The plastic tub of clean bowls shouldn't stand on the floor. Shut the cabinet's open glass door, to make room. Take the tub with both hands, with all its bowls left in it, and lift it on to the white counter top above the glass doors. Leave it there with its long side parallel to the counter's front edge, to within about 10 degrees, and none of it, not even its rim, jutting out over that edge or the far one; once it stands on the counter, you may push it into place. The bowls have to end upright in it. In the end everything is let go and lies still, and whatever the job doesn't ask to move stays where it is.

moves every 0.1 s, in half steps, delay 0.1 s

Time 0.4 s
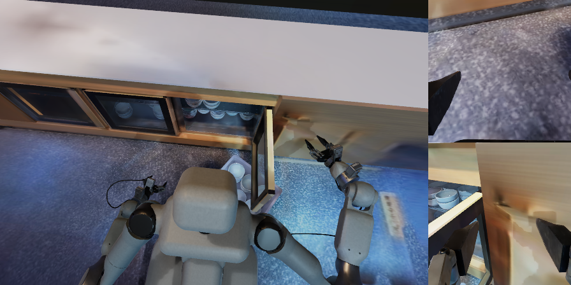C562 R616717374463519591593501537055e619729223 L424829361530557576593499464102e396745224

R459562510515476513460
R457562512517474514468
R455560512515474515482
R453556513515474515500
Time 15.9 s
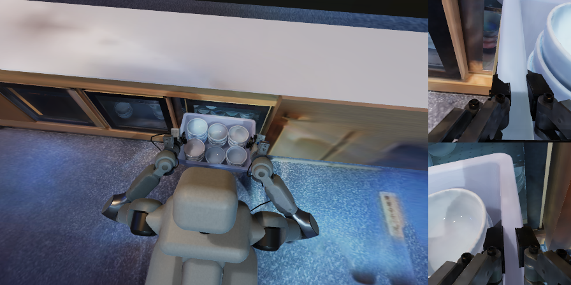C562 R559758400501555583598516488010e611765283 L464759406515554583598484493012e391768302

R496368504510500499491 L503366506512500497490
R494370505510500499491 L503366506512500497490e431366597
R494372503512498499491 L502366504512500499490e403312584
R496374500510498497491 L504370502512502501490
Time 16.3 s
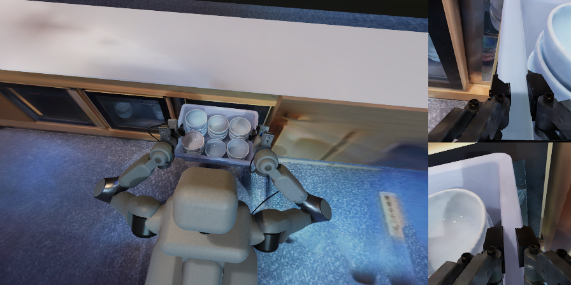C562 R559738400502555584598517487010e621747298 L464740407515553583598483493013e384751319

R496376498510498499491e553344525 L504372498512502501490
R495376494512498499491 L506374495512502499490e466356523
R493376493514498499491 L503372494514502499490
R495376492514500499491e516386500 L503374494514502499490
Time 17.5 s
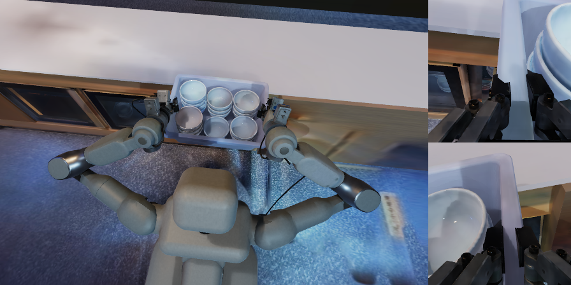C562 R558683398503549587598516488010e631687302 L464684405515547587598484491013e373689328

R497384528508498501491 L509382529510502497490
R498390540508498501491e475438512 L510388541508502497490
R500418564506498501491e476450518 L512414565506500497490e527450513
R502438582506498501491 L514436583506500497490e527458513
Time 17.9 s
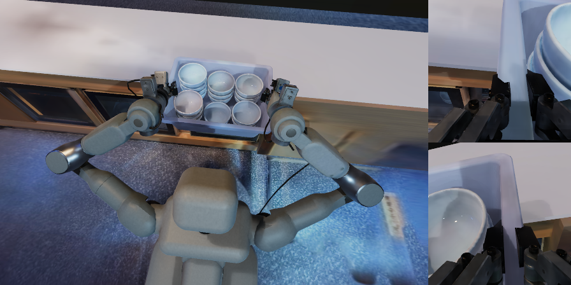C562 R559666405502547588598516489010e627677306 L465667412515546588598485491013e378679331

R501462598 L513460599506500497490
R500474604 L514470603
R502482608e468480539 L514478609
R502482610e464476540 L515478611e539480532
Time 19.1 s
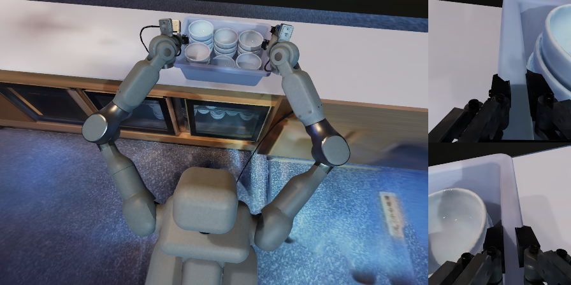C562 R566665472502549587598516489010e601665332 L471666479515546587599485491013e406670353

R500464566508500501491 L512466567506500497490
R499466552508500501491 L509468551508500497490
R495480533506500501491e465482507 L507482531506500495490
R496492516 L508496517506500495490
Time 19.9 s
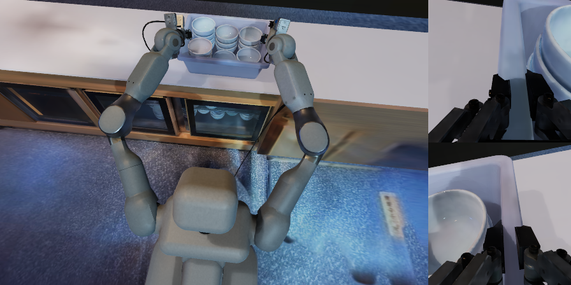C562 R568671487503550587598515488010e588659337 L473672494516548586598484491012e417666356

R486498501500498502491e489484495 L506496499
R486502499498498500491 L506504497498500500490
R486502499 L506504497e507482493
R486500499 L508502499e505482493
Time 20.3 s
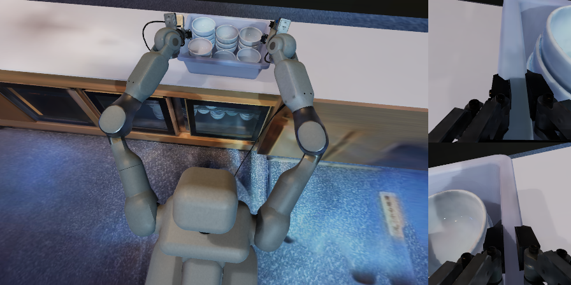C562 R568672487502550586598516488010e587657337 L473672494516548586598483492012e418665356

R486500497 L506502499
R486500497 L506502497
R486500499 L508502497
R486500499 L508502497
R486500497 L508502497
R486500497 L508502497
R486500499 L508502497
R486500499 L506502497
R486500497500498500514 L506502497500502502514
R486500497500498500514 L506502497500502502512
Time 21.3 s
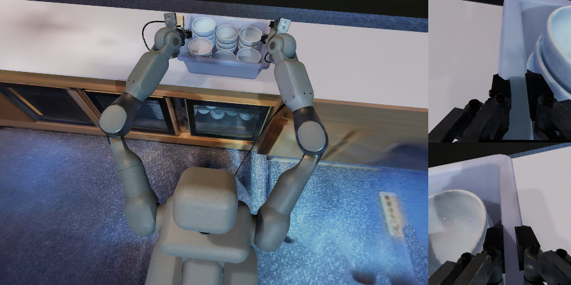C562 R568672487502550586598516488011e587657337 L473672494516549586598483492013e418663355

R486500499500498500511 L506502499500500500510
R494500501
R498500500
hold
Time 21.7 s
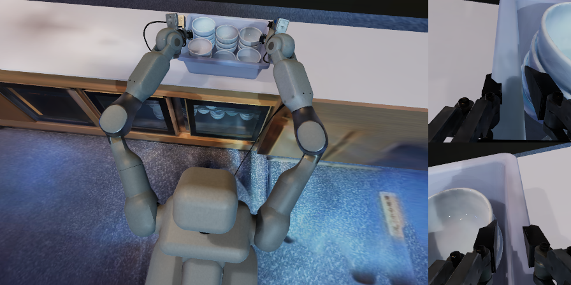C562 R566672487502550586598516489023e587657337 L474673493515549586598484491023e419663355

hold
R499492494 L496488496
R501480490 L493478493
R506460479500500500509 L488456483500500500509
R509444473500500502509 L482442476500500500509
R511436451506500499536e512438439 L478432454508500497535e460462460
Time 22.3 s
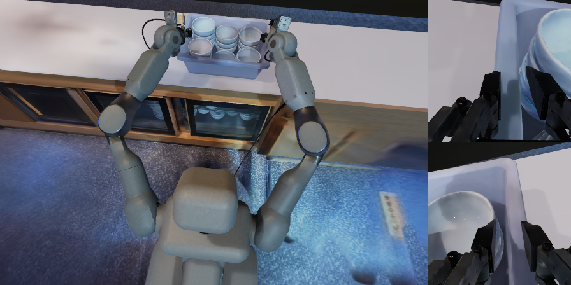C562 R566667484500551586598518489028e588654334 L473668491516549585598484491028e417661353

R519434430512502495531 L472434434514500499531
R508454411522500496530 L478454416522502500531
R493474406528498495515 L493468406528504499515
R483494411522496494508e589520425 L502484411524504502508
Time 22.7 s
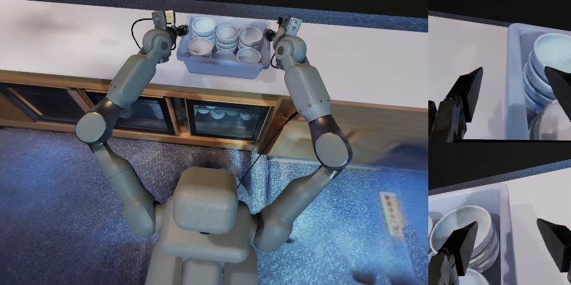C562 R570654470503539592598518489066e597646319 L466656479515538591598482491065e404658344

R483496425516496494500e571530447 L509484421520504502500
R483494443512496499500 L506486439514504501500
R487494453508498499500 L502488454508502499500
R493494465 L499490466
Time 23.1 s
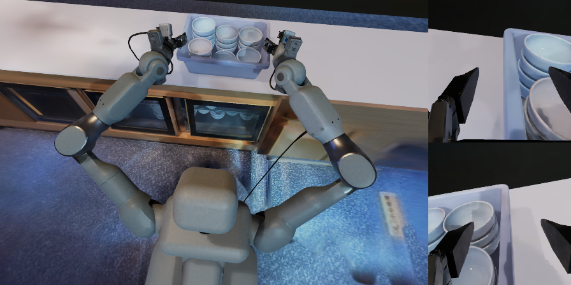C562 R569652457503528596598517492070e610649308 L465654465516526595598483488070e391661335

R495494472 L501490472
R499496486 L500492484
R499500494 L501494494
R500502498 L500496498
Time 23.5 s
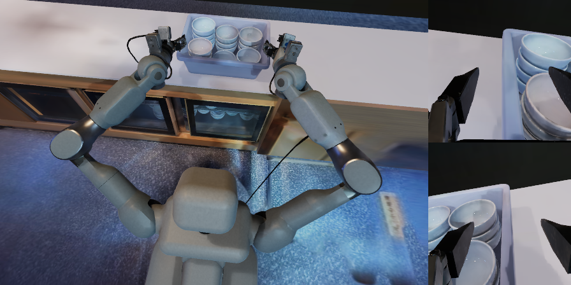C562 R568651453503527596598516493070e612650304 L465653461516525595598483488070e388662333

hold
hold
hold
hold
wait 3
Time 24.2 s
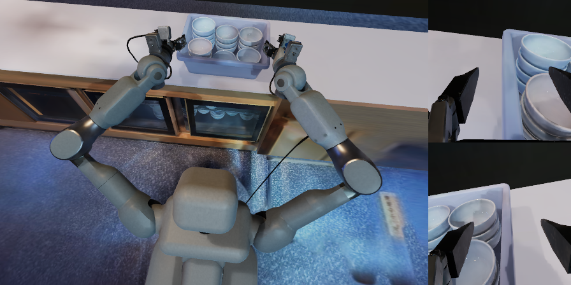C562 R568651453503527596598516493070e612650304 L465652461516525595598483488070e388662333

hold
hold
hold
hold
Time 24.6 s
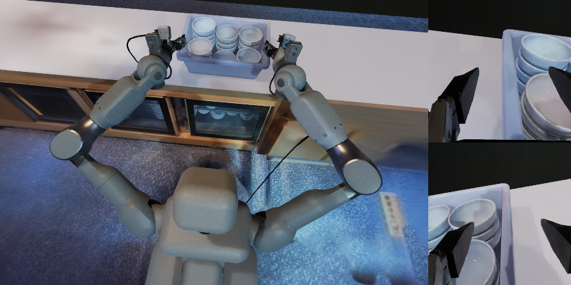C562 R568651453503527596598516493070e612650304 L465652461516525595598483488070e388662333

hold
hold
hold
hold
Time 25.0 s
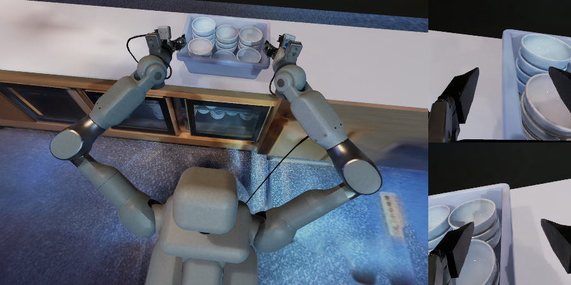C562 R568651453503527596598516493070e612650304 L465652461516525595598483488070e388662333

hold
hold
hold
hold
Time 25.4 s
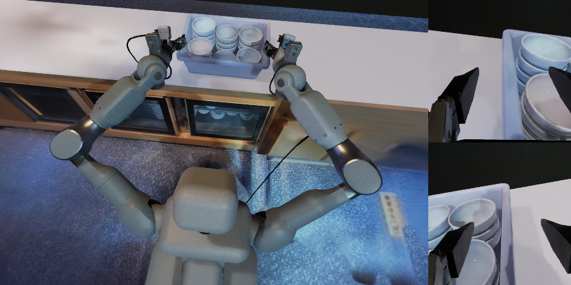C562 R568651453503527596598516493070e612650304 L465652461516525595598483488070e388662333

done
